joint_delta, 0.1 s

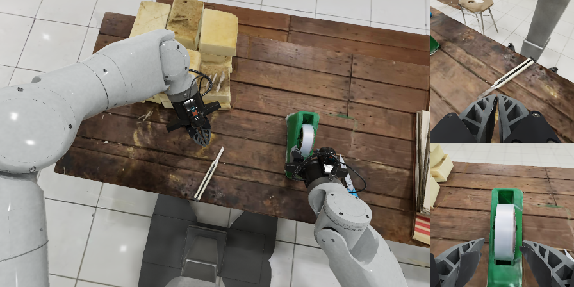R joints -96 -35 76 -131 85 41 -51, 420 -226 105, 70 6 -71, 8 -100 -1, 53. L joints 168 75 -127 -60 -66 -40 -75, 393 56 100, -51 -39 -77, -61 79 0, 0. Camera 247 -2 763, 22 4 -98, 19 -98 0

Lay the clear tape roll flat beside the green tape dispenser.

R548491452540483494513495
